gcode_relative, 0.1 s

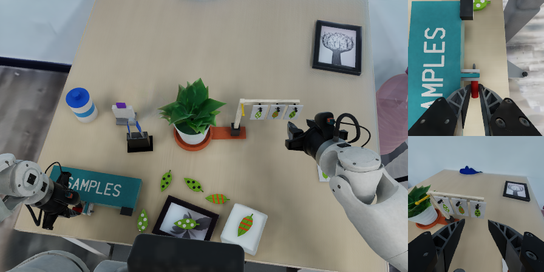R 465 -214 182, 74 30 -60, 33 -94 -6, 45. L 219 354 18, -1 -26 -97, -100 4 0, 13. Camera 20 -25 988, 43 6 -90, 13 -99 0

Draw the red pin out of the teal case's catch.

T1 G91 G1 X0.0 Y0.0 Z0.0 A0.0 B0.0 C0.0 S44.2
T2 G91 G1 X0.0 Y0.0 Z0.0 A0.0 B0.0 C0.0 S11.8
